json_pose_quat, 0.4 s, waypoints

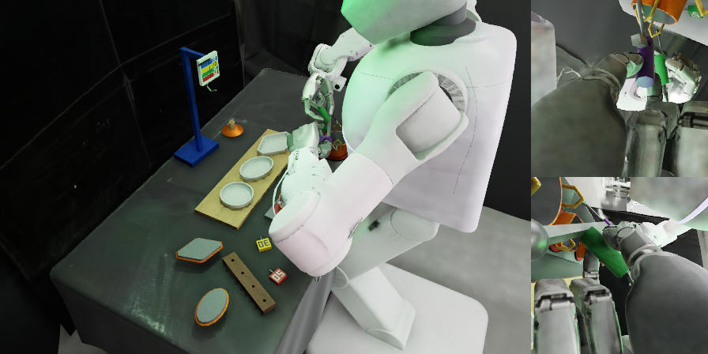R 280 -157 145, -72 61 -35, -67 -46 58, 17, tips -41 -84 196, -40 -108 195, -24 -79 95, -4 -81 90, 15 -87 80. L 244 -37 151, -14 -80 -58, 83 -41 36, 14, tips -42 85 193, -42 108 193, -25 78 98, -4 80 93, 15 85 83. Camera -16 879 870, 32 -66 -68, -90 -43 -2
{"right": {"position": [0.280, -0.157, 0.145], "rotation": [0.009, -0.634, 0.521, 0.572], "gripper": 0.017, "thumb": [-0.041, -0.084, 0.196], "index": [-0.040, -0.108, 0.195], "middle": [-0.024, -0.079, 0.095], "ring": [-0.004, -0.081, 0.090], "little": [0.015, -0.087, 0.080]}, "left": {"position": [0.244, -0.037, 0.151], "rotation": [0.366, 0.795, 0.400, -0.271], "gripper": 0.014, "thumb": [-0.042, 0.085, 0.193], "index": [-0.042, 0.108, 0.193], "middle": [-0.025, 0.078, 0.098], "ring": [-0.004, 0.080, 0.093], "little": [0.015, 0.085, 0.083]}}

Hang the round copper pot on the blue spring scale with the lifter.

{"right": {"position": [0.280, -0.156, 0.142], "rotation": [0.010, -0.634, 0.521, 0.572], "gripper": 0.000, "thumb": [-0.041, -0.083, 0.196]}, "left": {"position": [0.244, -0.037, 0.147], "gripper": 0.000}}
